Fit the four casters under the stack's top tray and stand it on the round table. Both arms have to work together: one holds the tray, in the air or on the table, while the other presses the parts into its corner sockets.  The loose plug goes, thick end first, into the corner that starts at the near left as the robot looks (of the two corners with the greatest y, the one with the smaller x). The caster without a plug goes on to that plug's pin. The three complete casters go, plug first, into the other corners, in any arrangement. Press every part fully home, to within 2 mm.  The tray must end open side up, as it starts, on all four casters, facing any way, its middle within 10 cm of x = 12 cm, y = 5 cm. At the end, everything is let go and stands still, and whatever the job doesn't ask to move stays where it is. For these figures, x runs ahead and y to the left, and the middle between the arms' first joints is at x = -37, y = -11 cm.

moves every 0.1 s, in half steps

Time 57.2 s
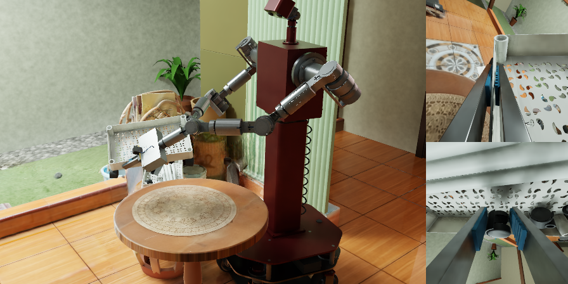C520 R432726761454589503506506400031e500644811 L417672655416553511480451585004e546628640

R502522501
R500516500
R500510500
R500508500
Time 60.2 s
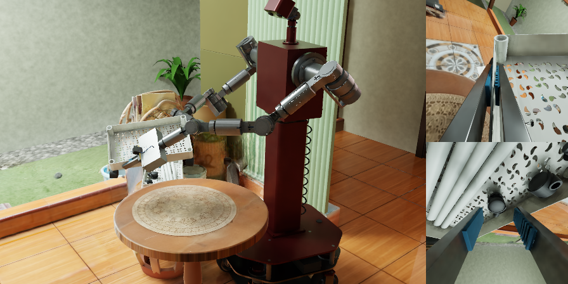C520 R432719759467593516447495416043e498639795 L417672655416553511480451585004e546628640

hold
R501510503
R500520506
R498526506
R497528503
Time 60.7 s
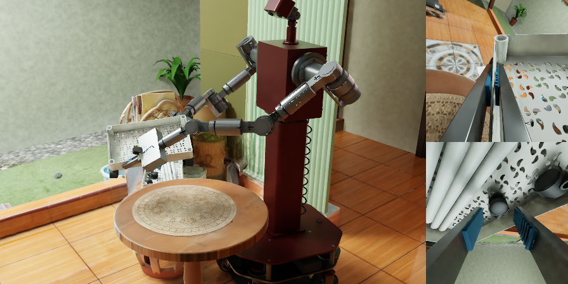C520 R431723761467593516446496416043e499639794 L417672655416553511480451585004e546628640

R498526499
R498524499
R497526501
R499518502
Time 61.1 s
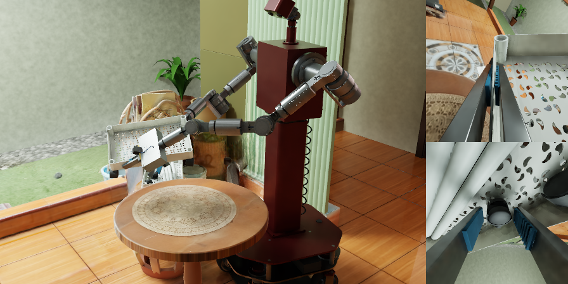C520 R431728761467593517446496416043e500640790 L417672655416553511480451585004e546628640

R499512502
R500514500
R500508500501498498460
R500502500501498498460
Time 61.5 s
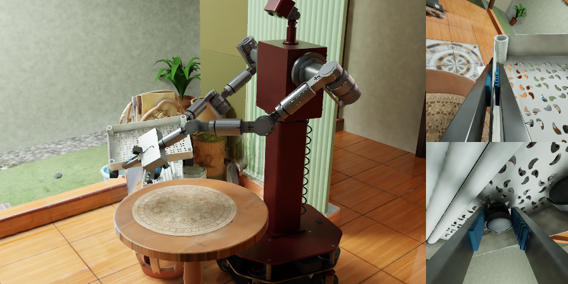C520 R431730761467593517447496415034e501640789 L417672655416553511480451585004e546628640

R501500498500500500467
R501500498500500500467
R500500500500500500467
R503488499
R504476499
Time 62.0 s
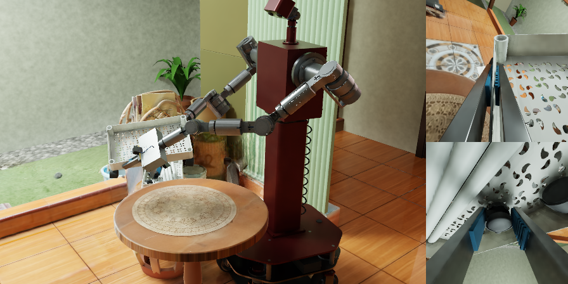C520 R431729760467593516447496415034e501639790 L417672655416553511480451585004e546628640

R503472499
R500482500
R500482500
R500474500
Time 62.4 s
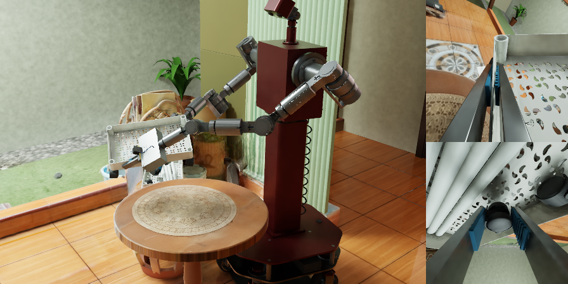C520 R432724760468593516447496415034e499640793 L417672655416553511480451585004e546628640

R499472502
R499472502
R499472502
R497474501
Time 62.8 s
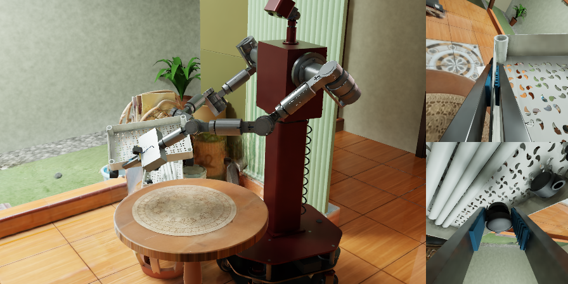C520 R432718760468593516447496415034e497639796 L417672655416553511480451585004e546628640

R498486499
hold
hold
hold
L504504495e501502498
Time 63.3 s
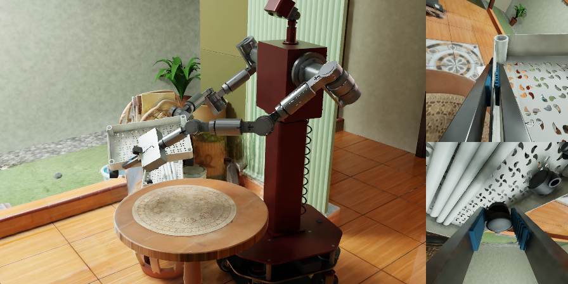C520 R432717760468593516447496415034e497638796 L417671655416553511480451585004e546628640

L512516485497498490497e499498496
L527532473495498479497e495488490
L541538468493502472497e495486485
L556544469491504465497e492482482
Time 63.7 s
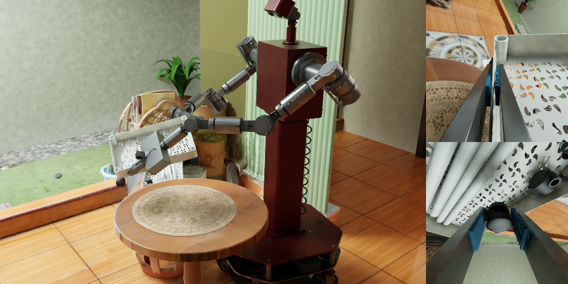C520 R432717760468593516447496415034e497638796 L425678650426567509473459587004e545626638

L571544475493508459497e490478480
L583538481494514457497e490478480
L593528491497516456497e493478478
L596518501500520460497e493478478
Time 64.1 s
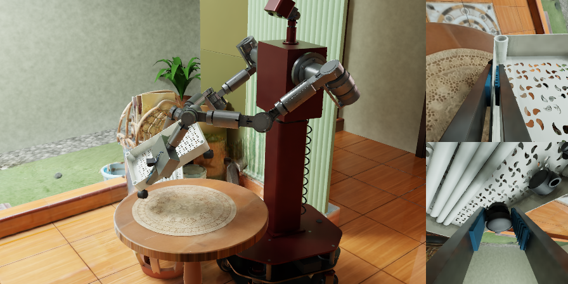C520 R432717760468593516447496415034e497638796 L443686647453587513471471591004e543622633

L592508506500522464497e496484482
L583500507501522468497e497484486
L563496508502518477497e498488489
L535496504502510488497e501496492
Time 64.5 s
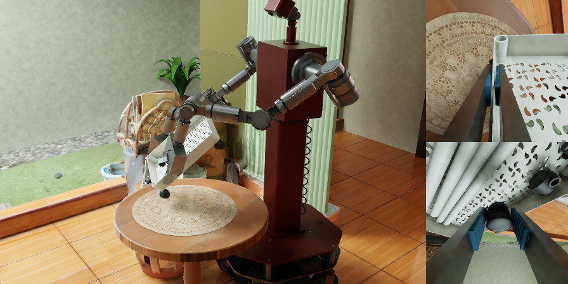C520 R432717760468593516447496415034e497638796 L459685649474594519479475594004e542618630

L513498500e501500496
hold
hold
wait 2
R501500492505492504490e505502493
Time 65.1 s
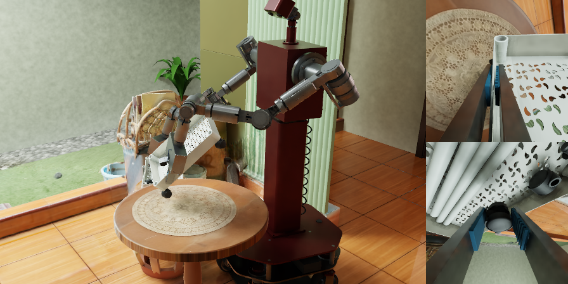C520 R432717760467593516448496415034e498639795 L459685649475595520480475595004e542618630

R502494467517470512490e513506477
R504482429529444521490e526510458
R513466388537424528490e537512445
R528448353542410537490e546512438
